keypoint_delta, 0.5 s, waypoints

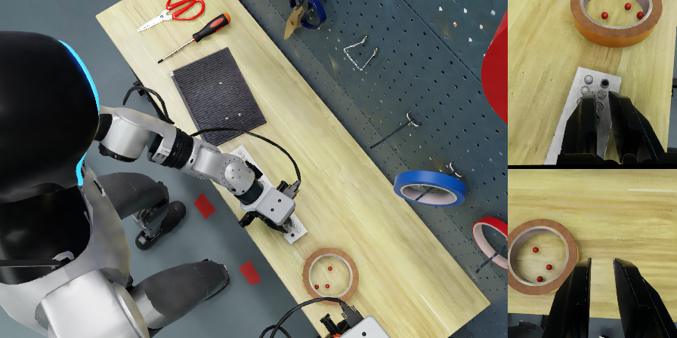R 171 770 -47, 55 71 43, 61 1 -79, 17. L 61 843 128, 61 64 -47, -62 2 -79, 11. Camera 873, 0 96 28, 100 0 0

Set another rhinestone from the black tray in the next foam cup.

R500500500503500497497500504 L482461559486533533474535530
